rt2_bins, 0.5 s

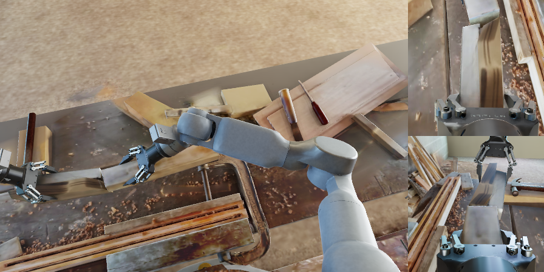R 447 176 169, -6 82 -57, 100 9 2, 67. L 467 382 154, -3 -39 -92, -99 14 -3, 79. Camera 107 1 965, 45 -12 -88, -25 -97 0

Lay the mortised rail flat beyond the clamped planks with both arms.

0 119 184 119 129 128 128 192 119 184 119 128 128 128 159
